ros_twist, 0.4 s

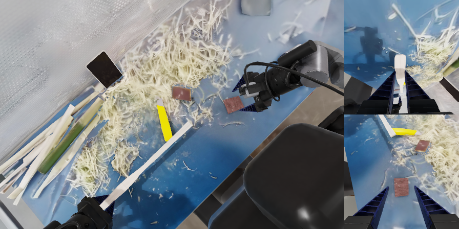R 231 -215 60, 26 56 -79, 90 -43 -1, 72. L 288 340 63, 9 -37 -92, 99 -1 10, 26. Camera 231 95 979, 13 -11 -98, -69 -72 -1

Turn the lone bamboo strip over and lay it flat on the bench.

right_twist: {linear: {x: -0.001, y: 0.000, z: 0.000}, angular: {x: 0.00, y: 0.00, z: 0.00}}
right_gripper: {position: 0.072}
left_twist: {linear: {x: -0.142, y: -0.110, z: -0.085}, angular: {x: -0.01, y: 0.17, z: 0.02}}
left_gripper: {position: 0.000}
